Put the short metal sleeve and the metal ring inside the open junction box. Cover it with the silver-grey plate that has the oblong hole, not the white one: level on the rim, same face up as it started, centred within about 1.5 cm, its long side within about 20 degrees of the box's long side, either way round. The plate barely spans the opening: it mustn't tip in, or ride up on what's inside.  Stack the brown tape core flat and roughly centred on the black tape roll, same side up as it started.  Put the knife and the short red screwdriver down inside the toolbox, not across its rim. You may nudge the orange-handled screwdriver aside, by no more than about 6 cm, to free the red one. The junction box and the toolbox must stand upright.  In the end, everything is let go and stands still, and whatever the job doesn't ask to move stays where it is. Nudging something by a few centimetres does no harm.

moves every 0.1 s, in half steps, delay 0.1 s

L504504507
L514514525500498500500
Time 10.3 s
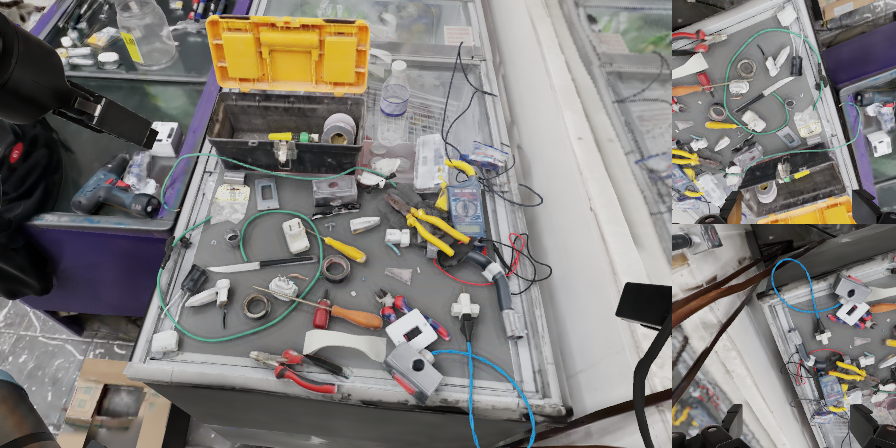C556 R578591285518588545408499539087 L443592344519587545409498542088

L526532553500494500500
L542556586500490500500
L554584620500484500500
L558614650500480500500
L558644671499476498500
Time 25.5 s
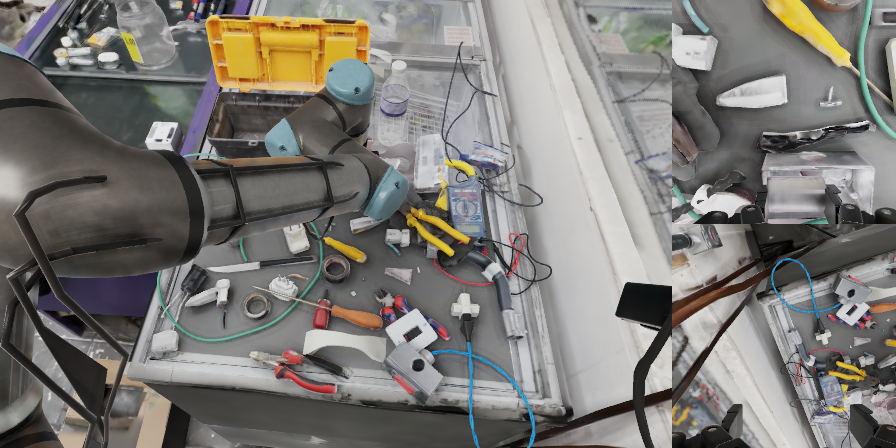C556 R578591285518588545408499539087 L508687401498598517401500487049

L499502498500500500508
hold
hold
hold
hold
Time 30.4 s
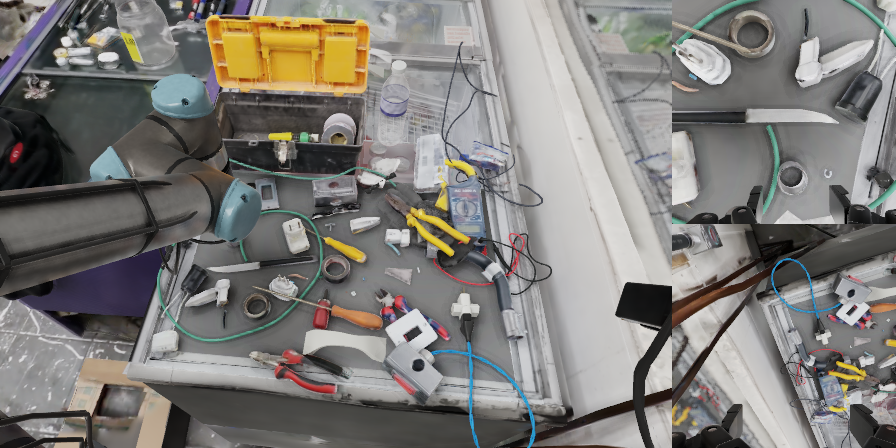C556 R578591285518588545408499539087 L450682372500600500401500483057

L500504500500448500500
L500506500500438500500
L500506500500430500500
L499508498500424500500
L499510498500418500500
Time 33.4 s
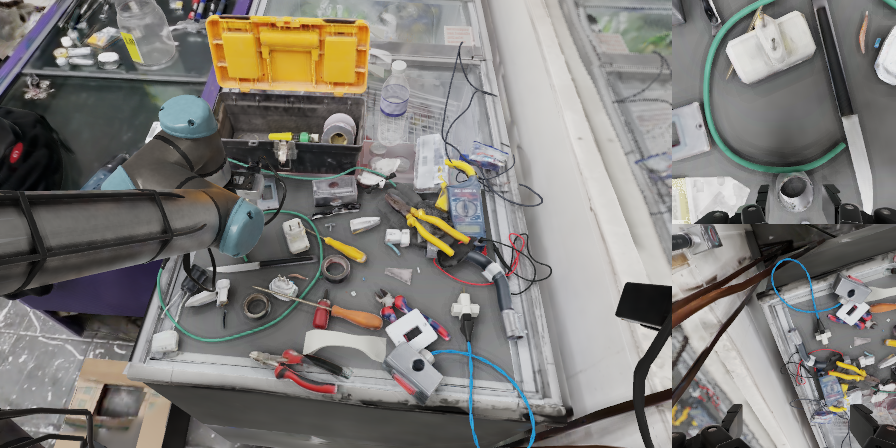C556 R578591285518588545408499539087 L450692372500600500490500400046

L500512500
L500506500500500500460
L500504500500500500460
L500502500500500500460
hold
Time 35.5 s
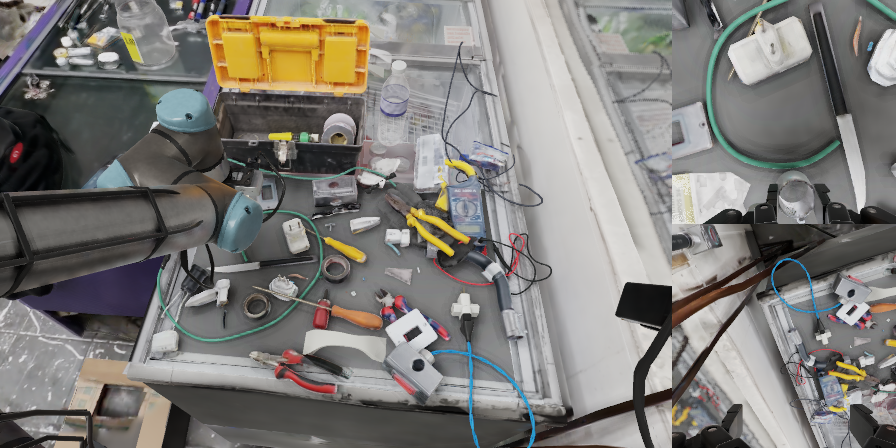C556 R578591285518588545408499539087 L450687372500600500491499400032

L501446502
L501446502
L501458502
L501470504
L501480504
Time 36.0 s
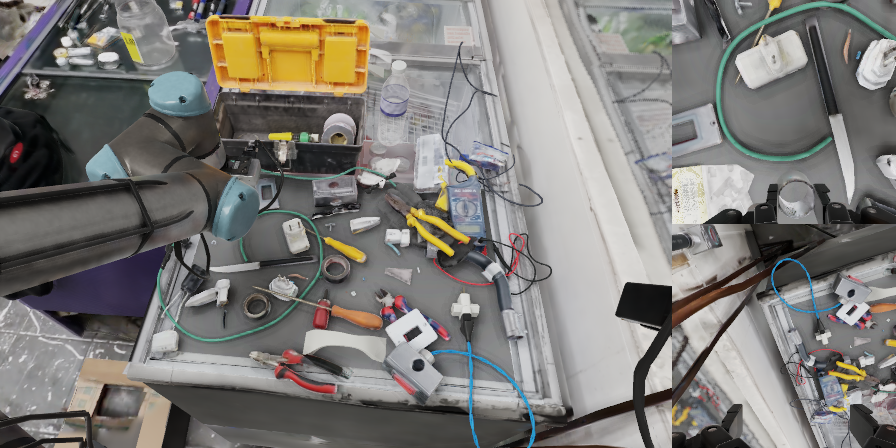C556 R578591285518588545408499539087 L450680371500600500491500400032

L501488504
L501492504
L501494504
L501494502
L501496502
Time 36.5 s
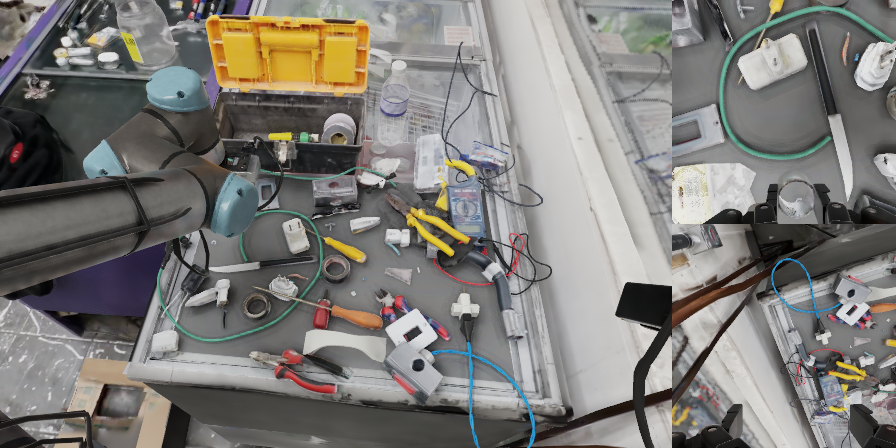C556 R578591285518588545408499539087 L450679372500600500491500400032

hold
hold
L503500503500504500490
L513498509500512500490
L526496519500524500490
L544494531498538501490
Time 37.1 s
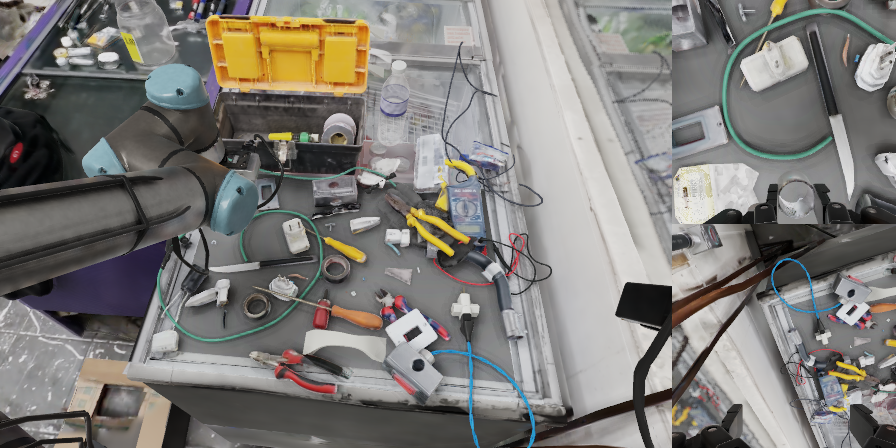C556 R578591285518588545408499539087 L451678373500600500488501401032

L563492544499552502490
L580488554499566502490
L595486562498578501490
L608486569500590500490
L617486572500596500490
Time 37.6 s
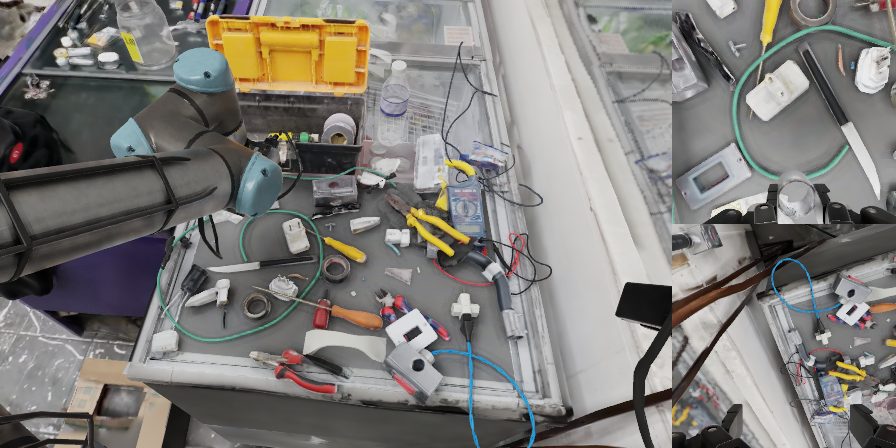C556 R578591285518588545408499539087 L461676381500600500458500409032

L625486572500602500490
L628488569500604500490
L629490564498604501490
L626492559499600502490
L619494551499594502490
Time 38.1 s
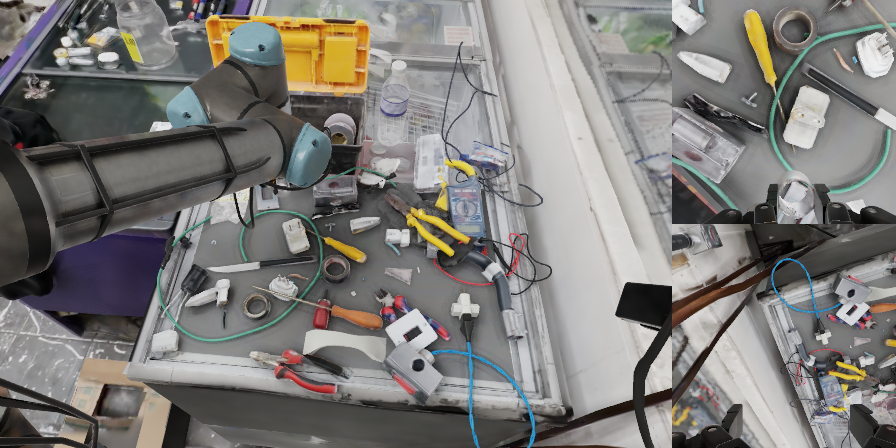C556 R578591285518588545408499539087 L480673391500600500417500444032

L610496543501586502490
L596498537500574500490
L579500529500560500490
L558502521500544500490
L539504512498528501490
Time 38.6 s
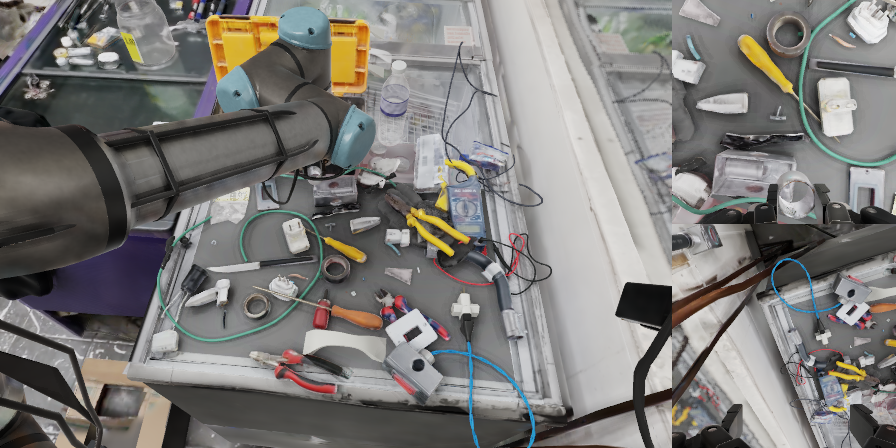C556 R578591285518588545408499539087 L495671397500600500402500480032

L523506506498516501490
L513506500498510501490
L506506500
L504506499
L501506498
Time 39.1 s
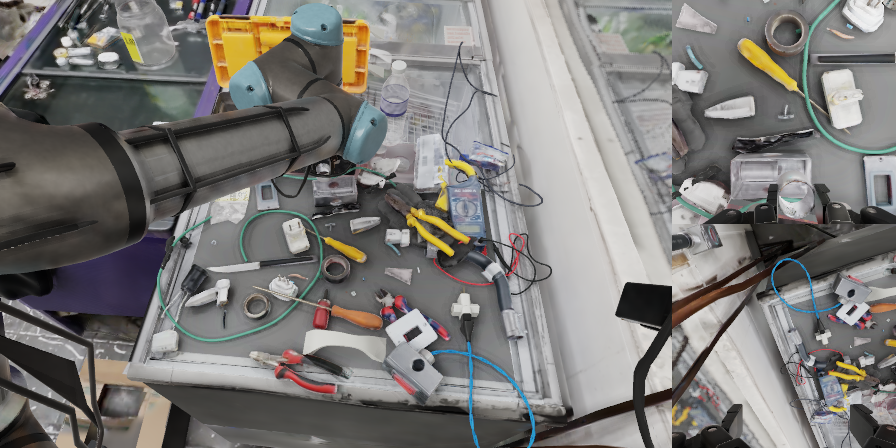C556 R578591285518588545408499539087 L497671398500600500401500487032

L501506498
L499504498
hold
hold
hold
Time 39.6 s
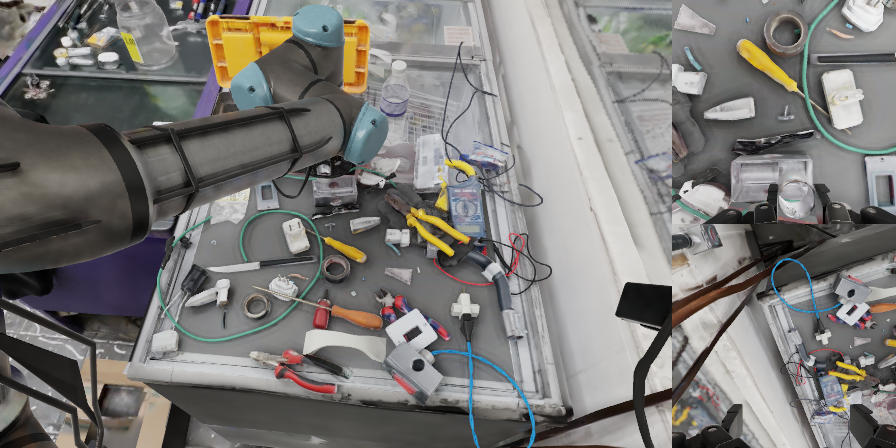C556 R578591285518588545408499539087 L498672398500600500401500488032

hold
L499512502
L498524507
L497534511
L496538514
L496538514
L497536511
L496534509
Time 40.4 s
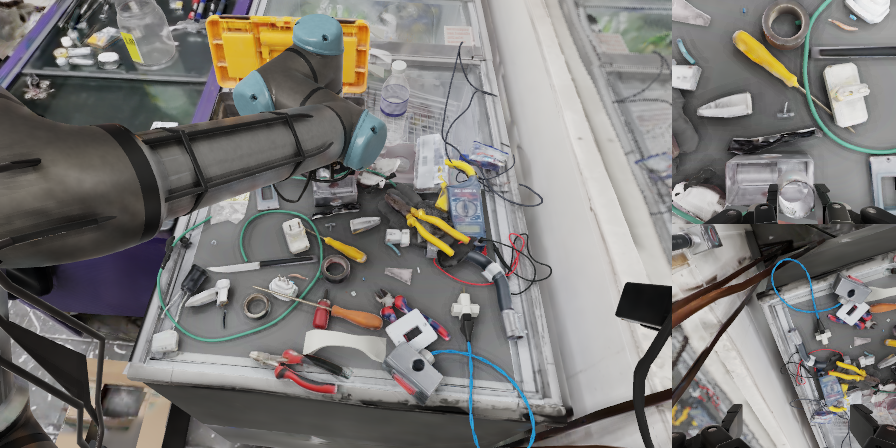C556 R578591285518588545408499539087 L497677399500600500401500488032

L498534507
L497536505
L499540504
L499540502
L499538502
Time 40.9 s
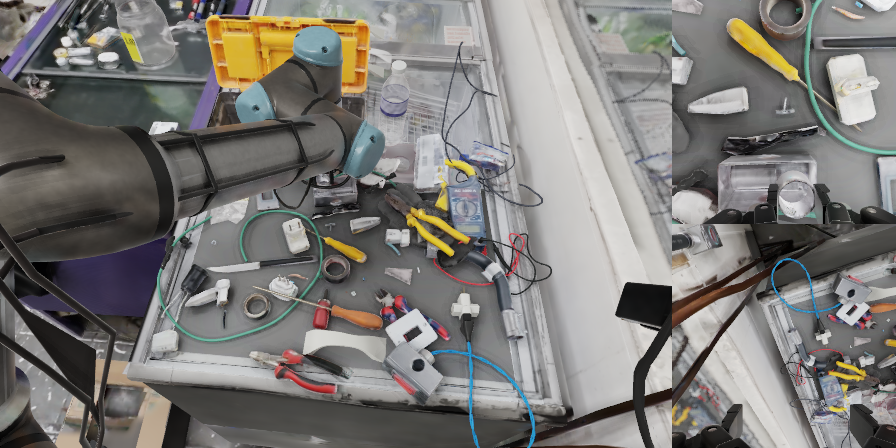C556 R578591285518588545408499539087 L497683400500600500401500488032

L499534502
L499524502
L501514502
L501508502500498500514
L501504502500498500510
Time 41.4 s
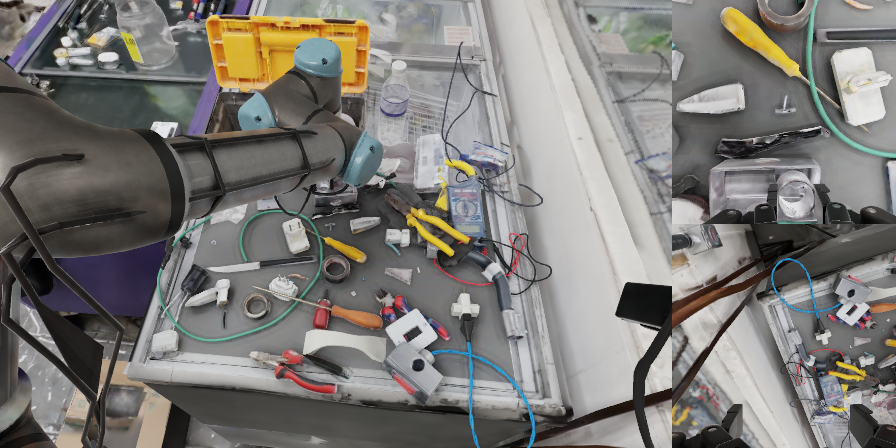C556 R578591285518588545408499539087 L497687400500600500401500488032

L500502500500498500510
L501500502502500499510
L500500500502500499507
hold
hold
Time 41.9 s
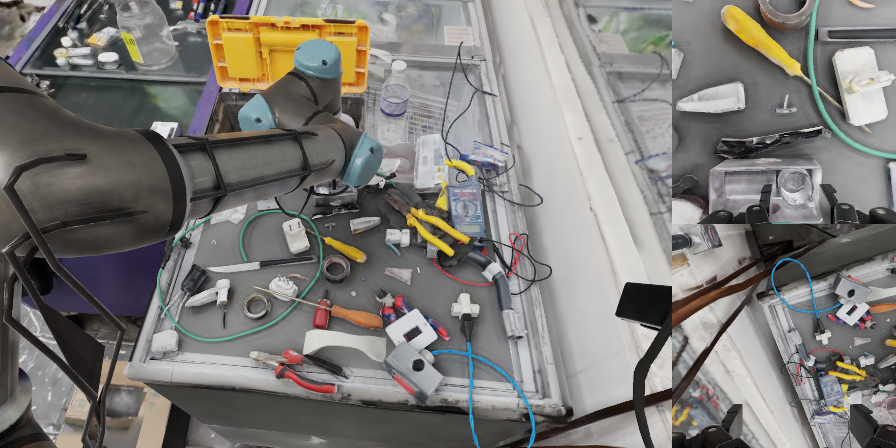C556 R578591285518588545408499539087 L497687400500600500401500487041

hold
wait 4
L498486501
L498474501
L498468501
L500458500500500500519
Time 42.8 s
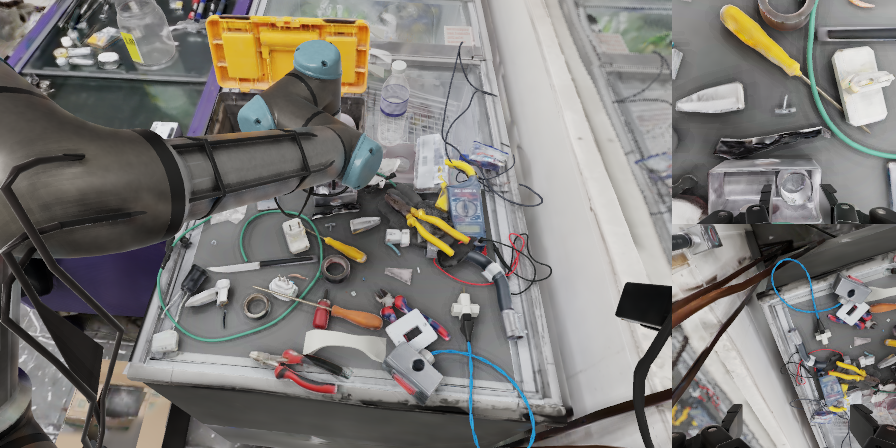C556 R578591285518588545408499539087 L497686400500600500401500487041

L501452498500500500519
L503448495500500500519
L502446493500500500519
L502452493500500500506
L503464495
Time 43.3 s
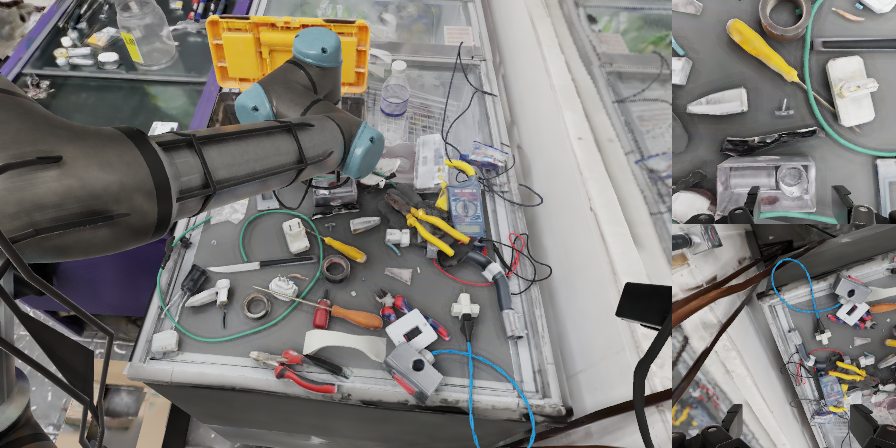C556 R578591285518588545408499539087 L497680399500600500401500487061

L501476498
L502484499
L502488501
L502490501
L502494501
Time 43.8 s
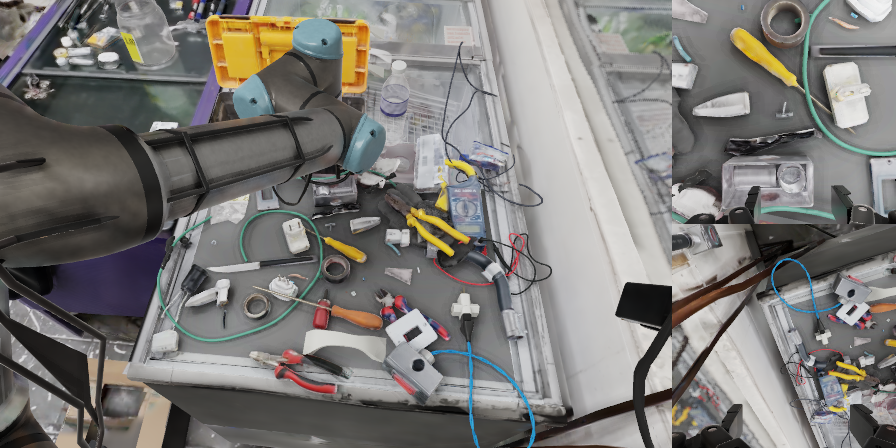C556 R578591285518588545408499539087 L497677399500600500401500487060

hold
hold
hold
L494504500502500501500
L479510498511500501500
L455518496522500504500
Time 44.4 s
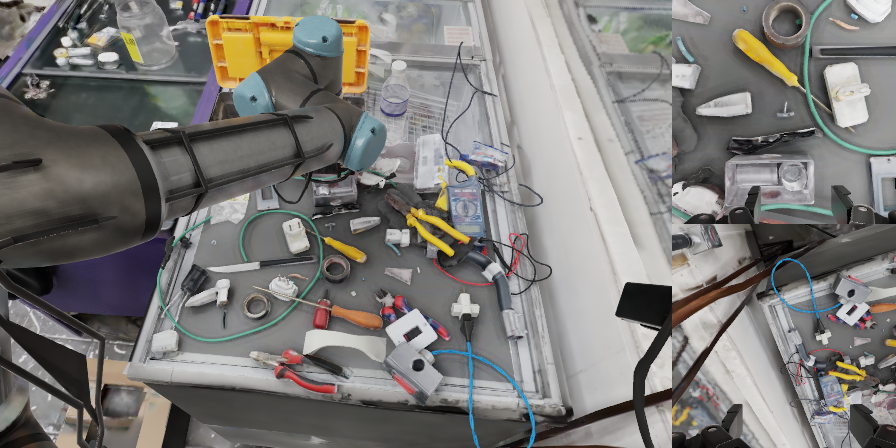C556 R578591285518588545408499539087 L497677399500600500401500487060

L426524490533500505500
L399526484544498508500
L376524476552496508500
L363518467555494509500
L360510462554492507500
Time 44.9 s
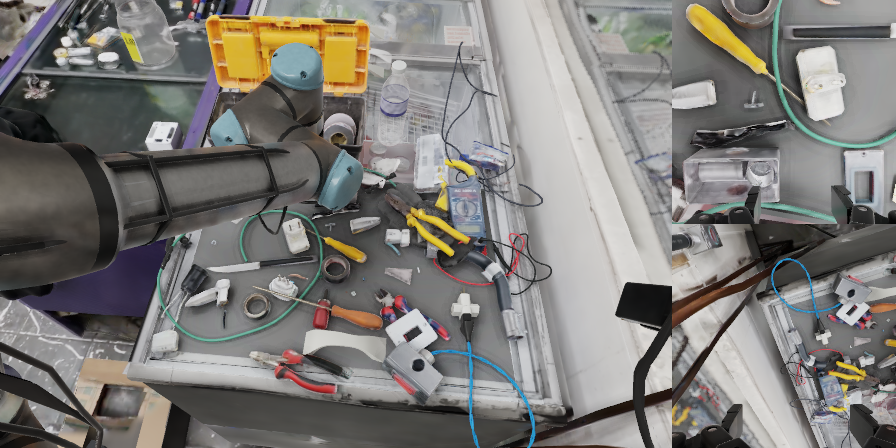C556 R578591285518588545408499539087 L484680397497598521401500486060

L370502461548492507500
L396498466537494506500
L428498475524496503500
L458498483515498502500
L476500490507498502500
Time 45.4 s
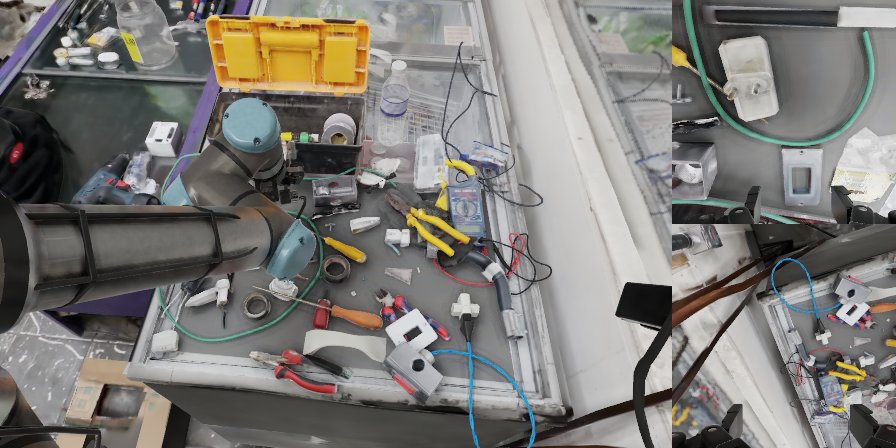C556 R578591285518588545408499539087 L468680393493591540401500483060

L488502495
L493502498
L495502497
L498502499
hold
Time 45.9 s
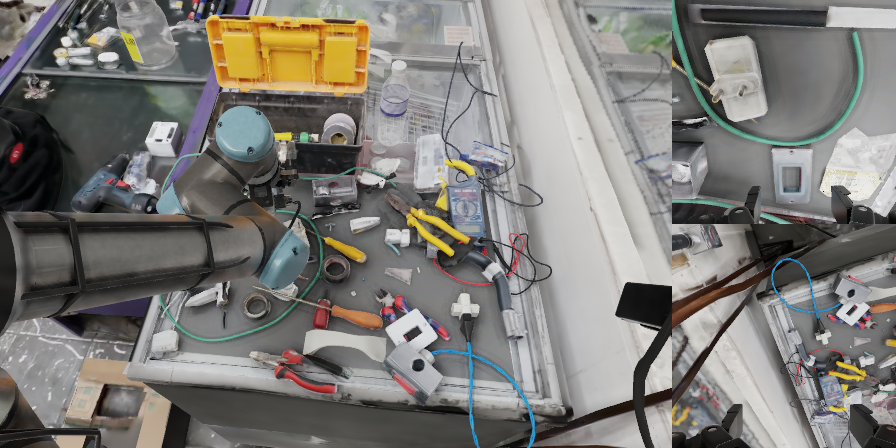C556 R578591285518588545408499539087 L467680392492591541402499483060

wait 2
L500512506
L499522511
L498534515
L497540520
L498544521
L498542521
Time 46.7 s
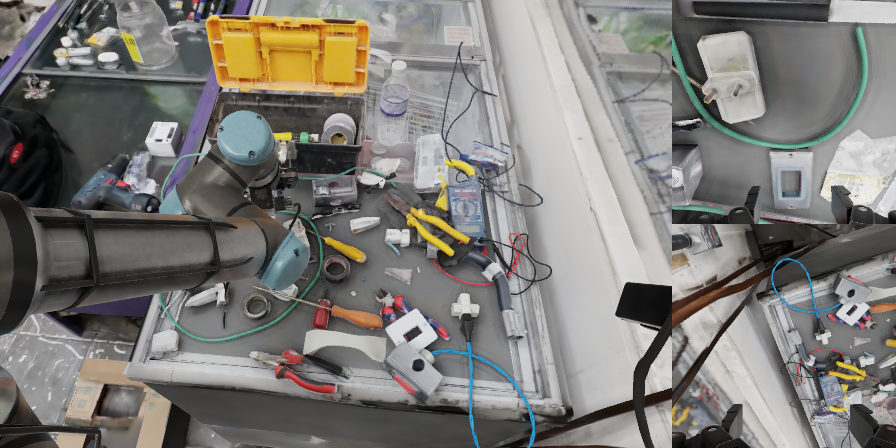C556 R578591285518588545408499539087 L466684394492591541402499482060

L496544522499498498500
L496544522
L497544524
L497546524
L497546524
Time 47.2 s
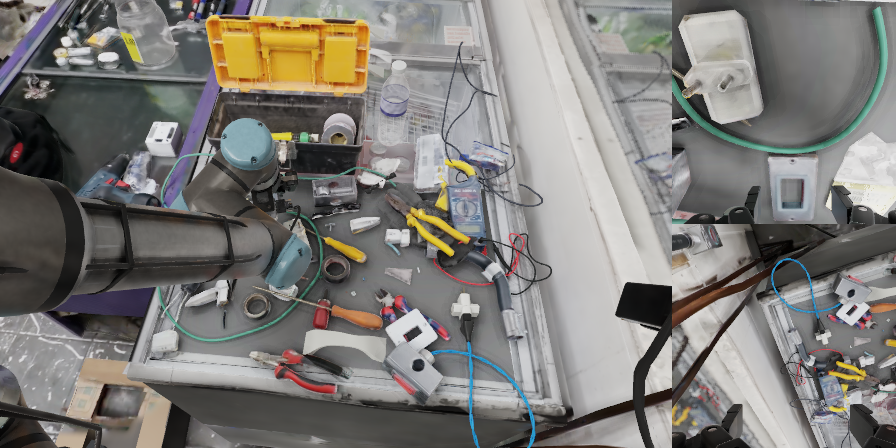C556 R578591285518588545408499539087 L466690397492591541402500482060

L497544524
L497538520
L499534517
L500524513
L500516508
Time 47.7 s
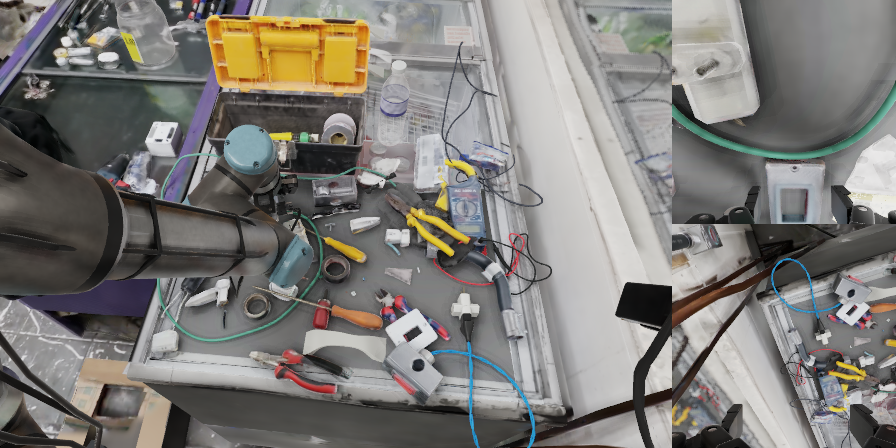C556 R578591285518588545408499539087 L465696400492591541402500481060

L500510506500500500460
L499506504500500500460
L501502502500500500460
hold
L500498500500500500460
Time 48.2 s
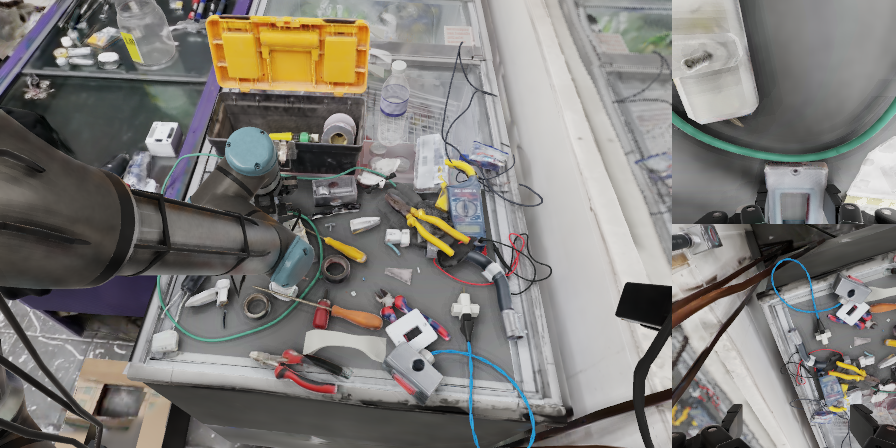C556 R578591285518588545408499539087 L465697401492591541402500481047

L499500498500500500460
L499500498500500500460
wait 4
L499488498
L499476498
L500474500
L501470496
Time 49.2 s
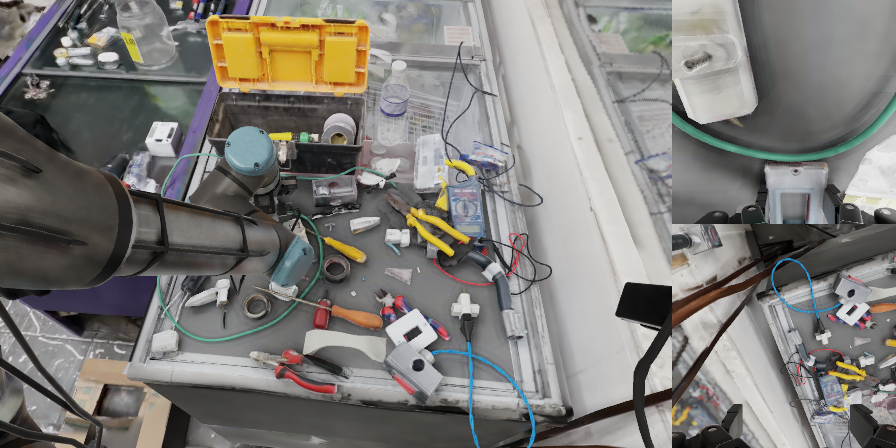C556 R578591285518588545408499539087 L465696400492591541402500481046

L502470493
L502472485
L499476475
L498480471
L498482471
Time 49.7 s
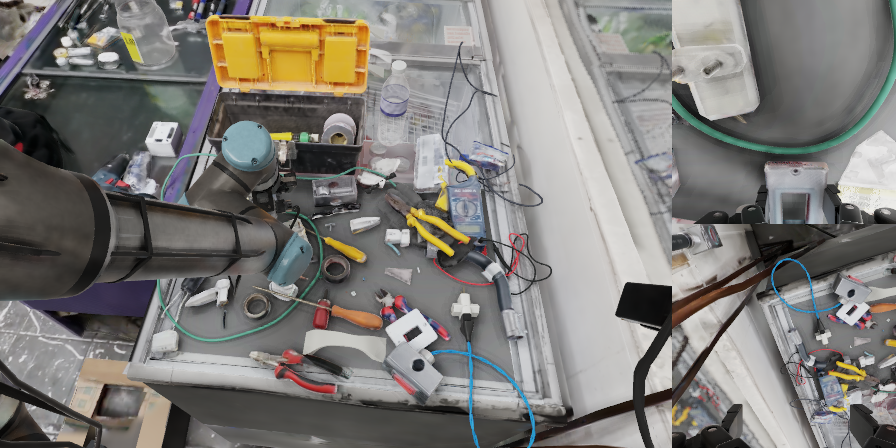C556 R578591285518588545408499539087 L465692398492591541402500482046

L498480473
L500478477
L500470479
L500464479
L498458480
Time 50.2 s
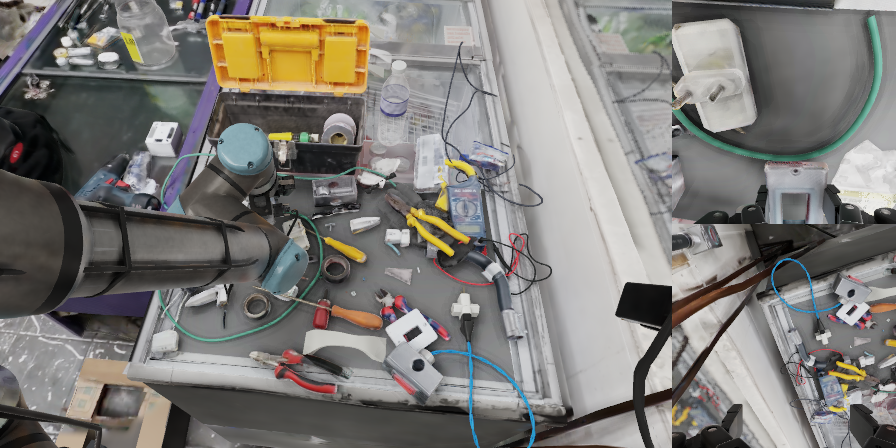C556 R578591285518588545408499539087 L465689394492591541402500482046

L498456480
L498454480
L498454480
L499458484
L500468487
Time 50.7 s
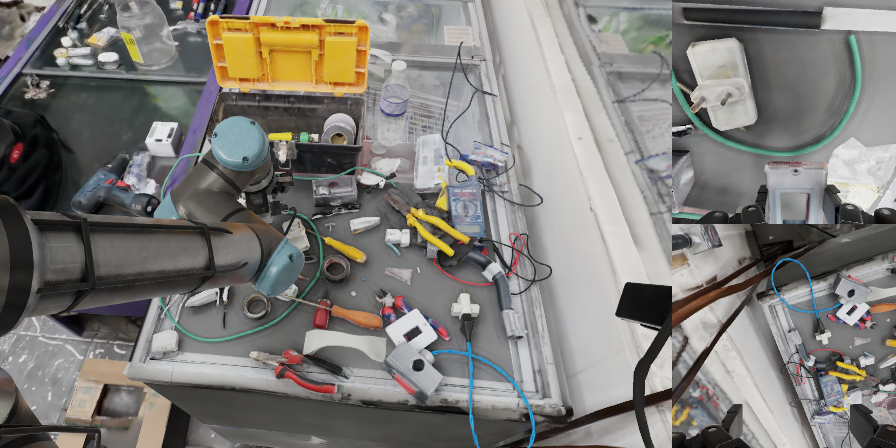C556 R578591285518588545408499539087 L465683391492591541402500482046

L500478492
L501488496
L499492498
L500496500
hold
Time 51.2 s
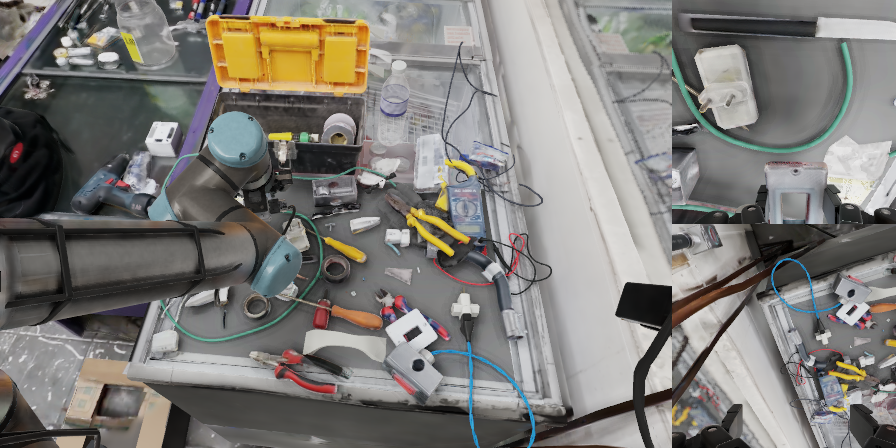C556 R578591285518588545408499539087 L465680390492591541402500482046

hold
L502500501
L507500502501506502490
L513500502499514502490
L522502504497524503490
L533502505495536506490
L542504507495546506490
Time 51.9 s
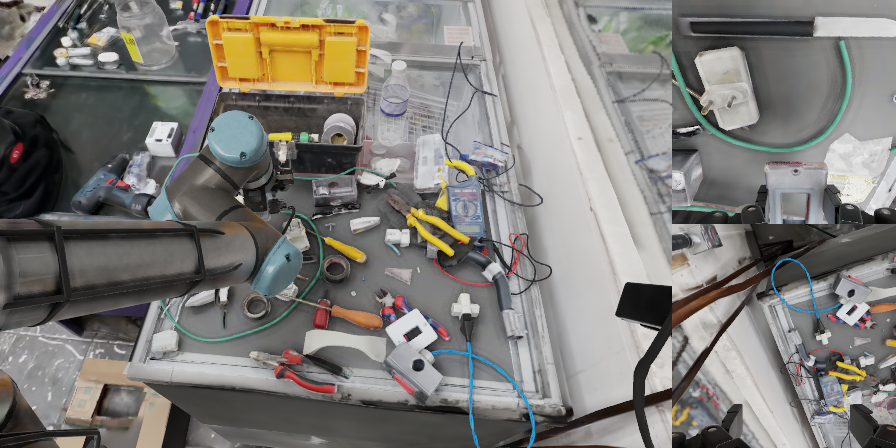C556 R578591285518588545408499539087 L466680390494591541401499488046

L548504507493556506490
L555502509496566507490
L561502509496572507490
L565500510498578509490
L569498509500584508490
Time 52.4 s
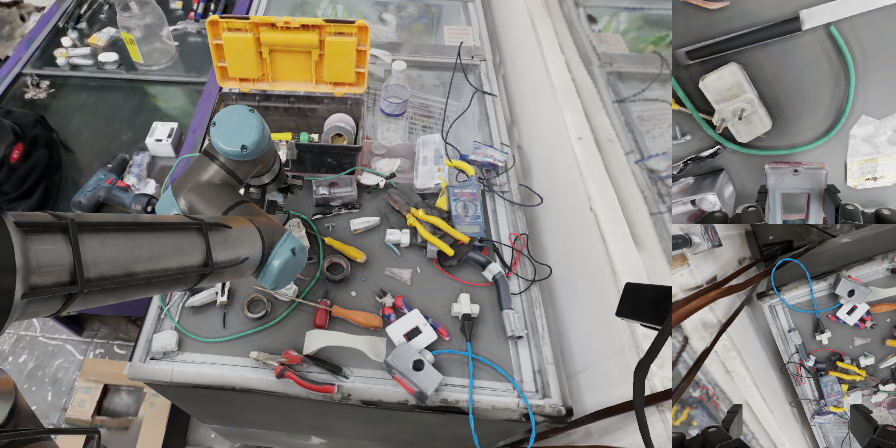C556 R578591285518588545408499539087 L474680391503592539402495520046

L572498510502588508490
L574496510505590509490
L574494510507592508490
L574492510509592508490
L573492508512590507490
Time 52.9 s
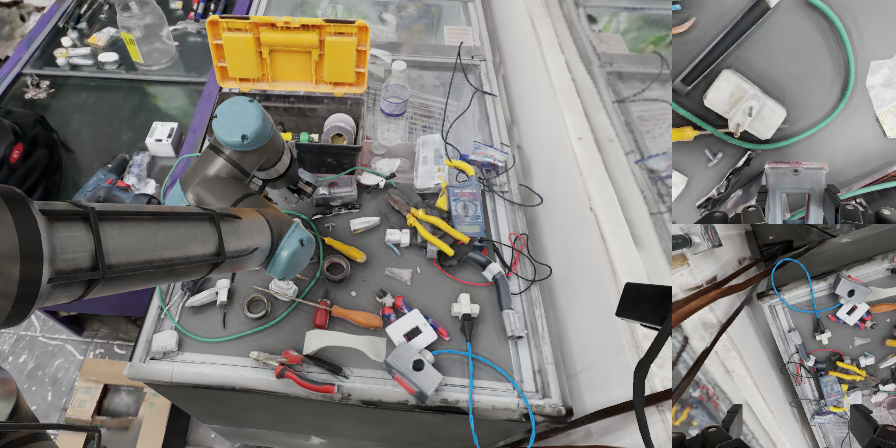C556 R578591285518588545408499539087 L485679392517592536422490561046

L571490506514588506490
L567490508516582506490
L562490507516578504490
L556490507516570504490
L549490504515562502490
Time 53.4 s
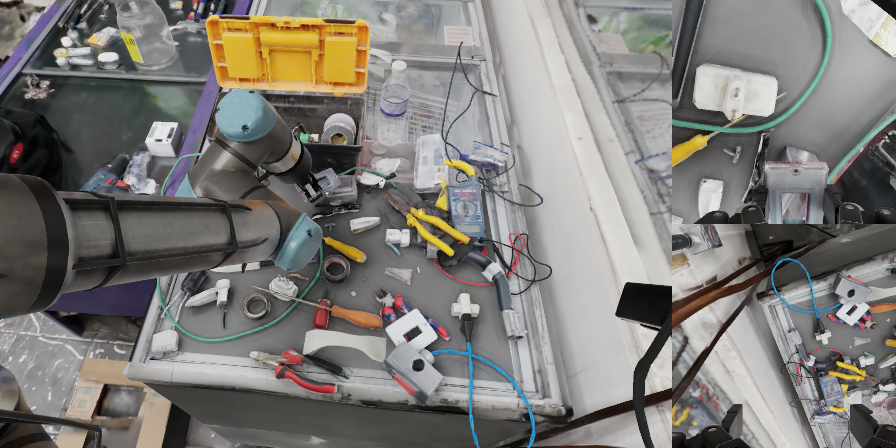C556 R578591285518588545408499539087 L495677393529590533455483588046

L541492505513554502490
L532492503513542500490
L524496503509532502490
L515498502506520500490
L509500502504512501490
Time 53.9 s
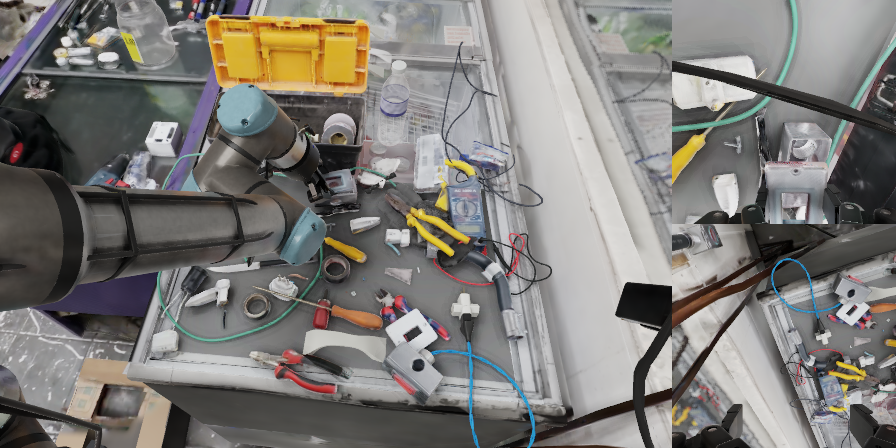C556 R578591285518588545408499539087 L500676393536588531477477594046

L505502503502506499490
hold
hold
hold
hold
